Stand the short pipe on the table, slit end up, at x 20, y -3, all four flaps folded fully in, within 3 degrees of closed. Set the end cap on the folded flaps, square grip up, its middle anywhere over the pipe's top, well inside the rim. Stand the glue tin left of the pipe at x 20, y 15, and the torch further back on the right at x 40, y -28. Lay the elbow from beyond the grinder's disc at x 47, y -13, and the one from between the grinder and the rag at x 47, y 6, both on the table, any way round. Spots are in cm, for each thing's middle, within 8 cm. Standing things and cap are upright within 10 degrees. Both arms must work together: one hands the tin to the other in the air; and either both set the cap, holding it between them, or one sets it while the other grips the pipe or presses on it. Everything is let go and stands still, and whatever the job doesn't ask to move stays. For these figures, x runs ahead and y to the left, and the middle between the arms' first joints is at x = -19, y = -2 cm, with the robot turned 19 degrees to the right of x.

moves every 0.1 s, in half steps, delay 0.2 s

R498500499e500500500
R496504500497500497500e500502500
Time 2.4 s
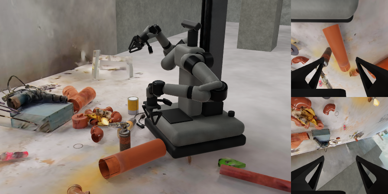C520 R472600743426562472502460409089e550627808 L506675640499600502535502406089e583618604

R491508501489500494500e500504500
R485512499484500490500e501508498
R479512499480502491500e498510499
R472512500477504487500e497512497
R470516502471504485500e497514497
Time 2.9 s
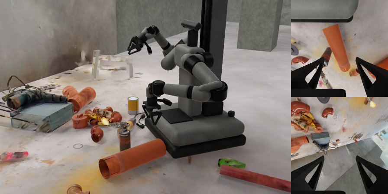C520 R470602742431564467500454411089e549627808 L506675640499600502535502406089e583618604

R467518498468504484500e497516497
R461522501466506483500e497518497
R458524499463506480500e493520495
R455528500461506479500e494522493
R451532499459508478500e494524493
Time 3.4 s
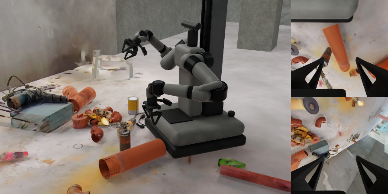C520 R463607740439564453490435424089e548630807 L506675640499600502535502406089e583618604

R450538497457510478500e495526492
R451544495456512475500e495526490
R449548494457514473500e493528489
R450556490457514471500e492528488
R452560486457514471500e492530486
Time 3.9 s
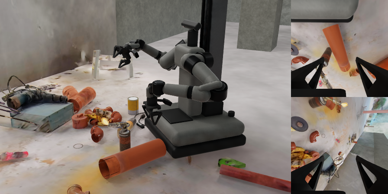C520 R451619738451555433466416457089e545636805 L506675640499600502535502406089e583618604

R456568482457516471500e493530485
R460574477460518470500e495530483
R467580469462518469500e494530481
R471584464467516469500e493530478
R480586456469516467500e493530478
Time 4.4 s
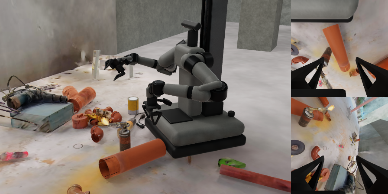C520 R440638731456541421439421493089e543643802 L506675640499600502535502406089e583618604

R488586451471516468500e494528476
R500588442473516469500e496528477
R508588437478514468500e496526475
R519584432482512468500e494526475
R526578429486510469500e494524475
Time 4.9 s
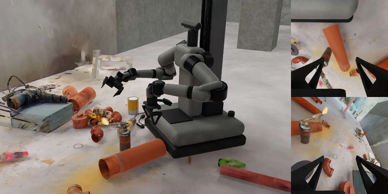C520 R439662717457534416418446519089e541650797 L506675640499600502535502406089e583618604

R534574425487508472500e494522475
R542568426489506472500e496520475
R548560428493506474500e498518476
R552552429494504476500e498516476
R553544432497502480500e498514478
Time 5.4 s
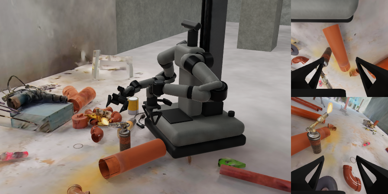C520 R449683698463537415408474529089e540655791 L506675640499600502535502406089e583618604

R553540437498502482500e497512480
R553532443497502484500e499512480
R550526450499500485500e500510483
R546520457502500488500e499508485
R537514463501500492500e499506487
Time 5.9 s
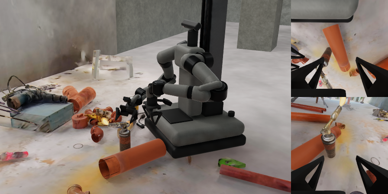C520 R465695682471541414405494529089e539657787 L506675640499600502535502406089e583618604

R530508471500500496500e500506489
R518506481499500497500e501504492
R508502490e500504494
R500500496e500502496
R497498497
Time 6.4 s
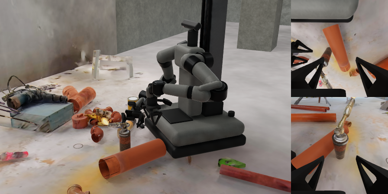C520 R475698674475543413404500527089e539659785 L506675640499600502535502406089e583618604

R496498499
R496498499
R496498499
R496498499
hold
hold
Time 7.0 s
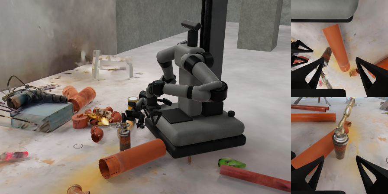C520 R475698674475543413404500528089e539659784 L506675640499600502535502406089e583618604

hold
R494506481
R488514464503500499500
R482516444
R475516442
R481510454
R486508463
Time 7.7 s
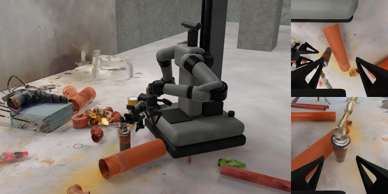C520 R472702666475545414404500528089e536662777 L506675640499600502535502406089e583618604

R489510466
R491512467
R493504478
R494500483
R495502483
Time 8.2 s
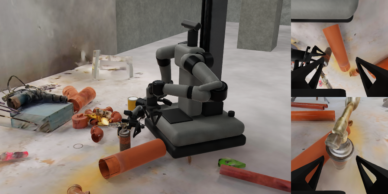C520 R469706658474545414404500529089e533665768 L506675640499600502535502406089e583618604

R498504482
R498502482
R497504484
R497502486
R497500486
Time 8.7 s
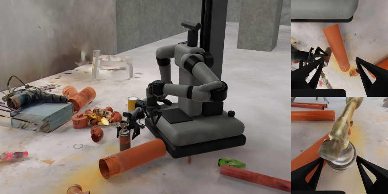C520 R468708655474545414404500529089e532665765 L506675640499600502535502406089e583618604

R499498491
R500498496
hold
hold
hold
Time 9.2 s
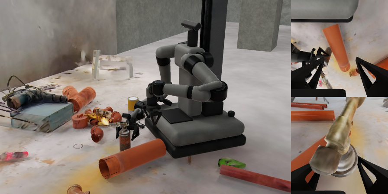C520 R467708653474545414404500529089e532666763 L506675640499600502535502406089e583618604

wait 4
R503500499498498499460
R503498499498498499460
R500470500500500500460
R500440500500500500460
R499446497497500501460
R494464493495500502460
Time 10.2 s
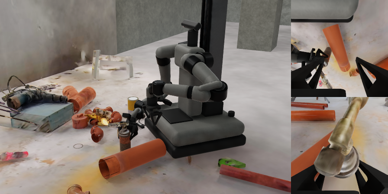C520 R468707653476546415404501528066e532666763 L506675640499600502535502406089e583618604

R495486496
R499488497
R497488497
R498486495
R497486497
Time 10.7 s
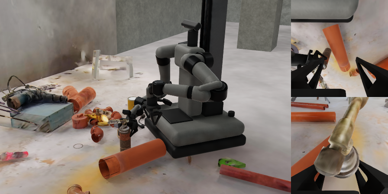C520 R468703653476546415404500527066e531665765 L506675640499600502535502406089e583618604

R497488497
R499494497
hold
hold
hold
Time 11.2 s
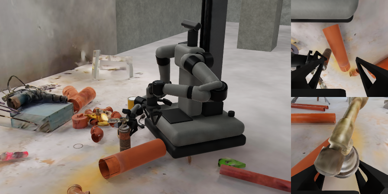C520 R468701653475545414404500528066e530665764 L506675640499600502535502406089e583618604

R478498501499504504490e498502493
R425496506500512506490e490506471
R357492518502522511490e479508441
R307480531503530514490e467506417
R304474534499532508490e461500403
R333484532496530500490e462492401
R373496526494526493490e468486407
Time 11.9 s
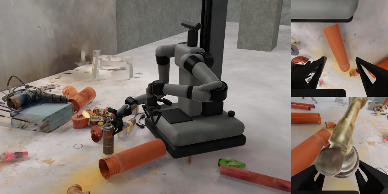C520 R439701659458544421410494544066e527666754 L506675640499600502535502406089e583618604

R418504514493518489490e475484425
R458502499495508492490e485488450
R486498491e492494476
R499496491
hold
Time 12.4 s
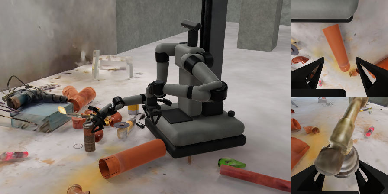C520 R414701666446544428420500560066e520664736 L506675640499600502535502406089e583618604

hold
hold
R499516497e495498496
R499544497e490494492
R502554501e490494492
R500534504e495496496
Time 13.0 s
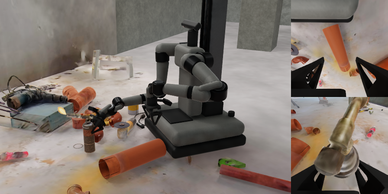C520 R414703664447543427419500559066e520663735 L506675640499600502535502406089e583618604

R497506503
R499506504
R499506504
R499506504
R500506506
R500506506
R500506504
R500506504
R500506504
R500504504
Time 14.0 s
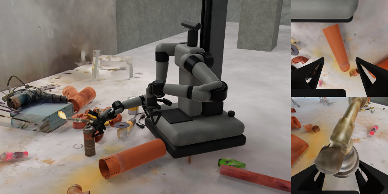C520 R414708664447543427419500559066e519662734 L506675640499600502535502406089e583618604

R500506504
R501504503
R501504503
R500506504501502498525
R500506504501502498525
R501506503501502498524
R507504494501498498505
R504502495
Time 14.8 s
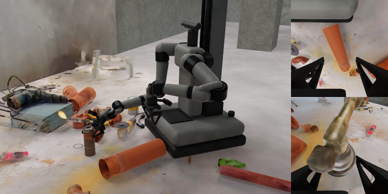C520 R413708666446544428420499560087e519662734 L506675640499600502535502406089e583618604

R504500495
R506502496
R504502495
R504500495
R503500497
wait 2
R520478527
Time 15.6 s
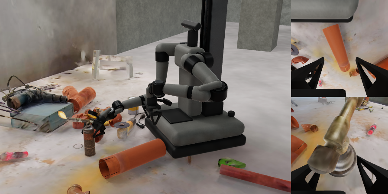C520 R413708665446544428420500560089e520663735 L506675640499600502535502406089e583618604

R540456553
R552452573
R562472576
R544492544
R518504515
R506510502
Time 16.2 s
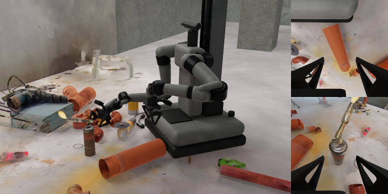C520 R422696677445543428420498560089e530669744 L506675640499600502535502406089e583618604

hold
hold
R488496508496504499500e497500497
R454486538496520499500e487496483
R410472582497540497500e475492465
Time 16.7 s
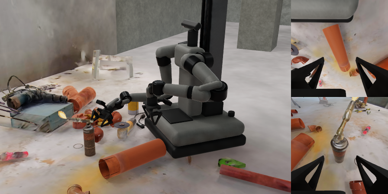C520 R423697678446544428420499560089e531669745 L506675640499600502535502406089e583618604

R379454620496560494500e460484447
R377450649495574490500e450476433
R401466664490580481500e449466424
R439492665485582471500e449458417
R483522645480580461500e451448414
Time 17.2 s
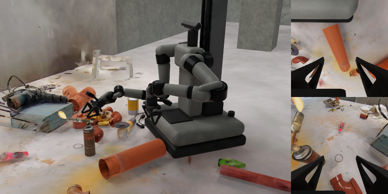C520 R401691707423547457455508589089e525665735 L506675640499600502535502406089e583618604

R525546601475572452500e455440413
R560562552471560447500e463434416
R583566505471548445500e471434423
R591562467473536447500e478436432
R588550445475524452500e485442443
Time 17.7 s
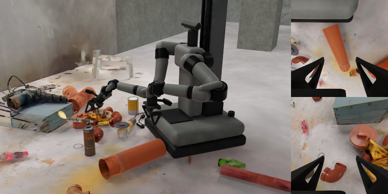C520 R405702738433574495524528593089e514653716 L506675640499600502535502406089e583618604

R574532444482514463500e490454458
R544514461489506479500e495470473
R518504481495502490500e498486489
R505500498
R503500503
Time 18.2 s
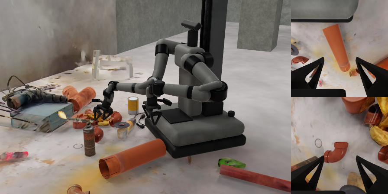C520 R422712728458590489548532581089e512643705 L506675640499600502535502406089e583618604

hold
hold
R491528501499500502500
R482556498
R483554505
R486544510502502501500
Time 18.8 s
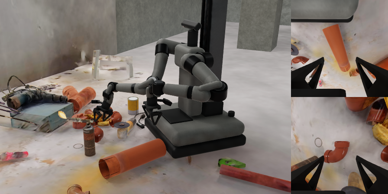C520 R421716726459590488548533581089e511642706 L506675640499600502535502406089e583618604

R475532506502502505500
R478530502
R487528506501502503500
R486520510
R486516508
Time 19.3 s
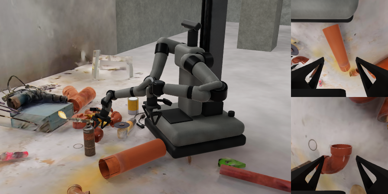C520 R418727725458590488548534581089e507644713 L506675640499600502535502406089e583618604

R487512506
R489510507
R490510509
R491512507
R491512507e481484516
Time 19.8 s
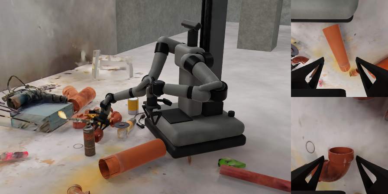C520 R416732725457590488548534581089e504644717 L506675640499600502535502406089e583618604

R490506509e483484511
R489496507
R490492505
R492494504
R495498502
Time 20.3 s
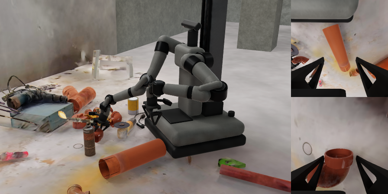C520 R416734726458590488550533580089e502642719 L506675640499600502535502406089e583618604

R497498503
R495496502
hold
hold
hold
R498500499500500500460
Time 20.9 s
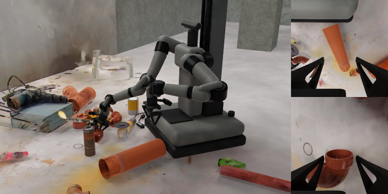C520 R415734726457590489549533580089e502642719 L506675640499600502535502406089e583618604

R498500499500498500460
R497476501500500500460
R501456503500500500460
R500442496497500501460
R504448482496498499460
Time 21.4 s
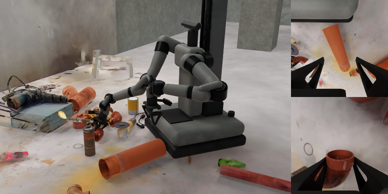C520 R414731728457590490549532581065e502641718 L506675640499600502535502406089e583618604

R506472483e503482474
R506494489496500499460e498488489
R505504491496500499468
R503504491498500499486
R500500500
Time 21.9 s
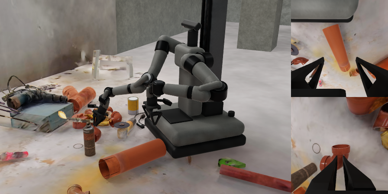C520 R414722727457590489548533581008e503639712 L506675640499600502535502406089e583618604

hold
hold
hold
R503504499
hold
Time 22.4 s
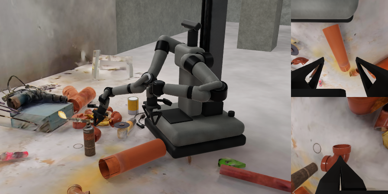C520 R414722727457589489548534581000e503638712 L506675640499600502535502406089e583618604

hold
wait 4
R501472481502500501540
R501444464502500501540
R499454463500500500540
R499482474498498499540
